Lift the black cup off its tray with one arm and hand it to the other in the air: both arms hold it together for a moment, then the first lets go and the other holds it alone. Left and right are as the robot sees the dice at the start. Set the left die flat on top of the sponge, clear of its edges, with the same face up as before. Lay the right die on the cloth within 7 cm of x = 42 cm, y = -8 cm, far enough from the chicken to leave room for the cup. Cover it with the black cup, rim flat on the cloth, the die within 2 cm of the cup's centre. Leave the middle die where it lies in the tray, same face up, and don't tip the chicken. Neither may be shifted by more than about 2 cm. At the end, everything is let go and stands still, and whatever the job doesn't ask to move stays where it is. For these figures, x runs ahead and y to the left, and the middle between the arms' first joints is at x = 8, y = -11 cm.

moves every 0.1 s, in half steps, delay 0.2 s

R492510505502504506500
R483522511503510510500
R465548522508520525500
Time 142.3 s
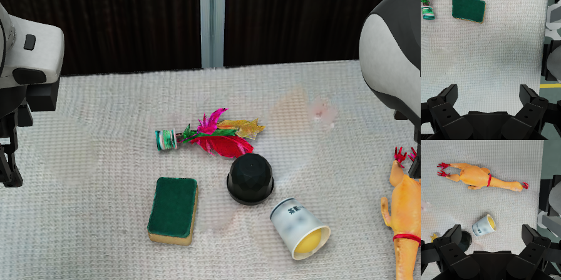C556 R560670360498600496502497400085e565583244 L437670357501600497503497400085e439584241

R450576531510532535500
R433608542513544549500
R419630547512550557500
R410644552514556563500
R406650552514556565500
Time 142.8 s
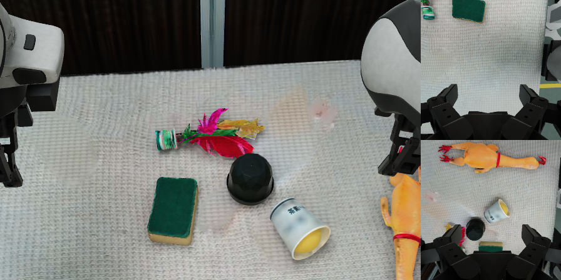C556 R550680367475596509483505402085e567581250 L437670357501600497503497400085e439584241

R415646551512552561500
R423642549510548555500e512472715
R429636549506536534500e456482720
R430636558505524518500e404494718
R440620560504516506500e387502695
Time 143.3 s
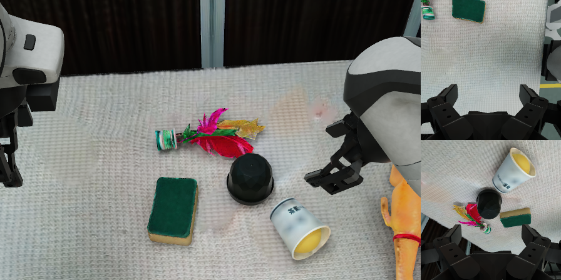C556 R534700375445579529454500411085e573577272 L437670357501600497503497400085e439584241

R450610559500510498500e381510673
R469588546499504492500
R484558533496500494500
R493528522
R495508514
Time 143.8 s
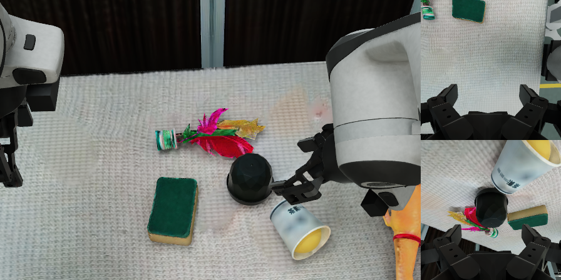C556 R526716381446577533447499415085e563576293 L437670357501600497503497400085e439584241

R495500508
R496500504
R496502502
hold
hold
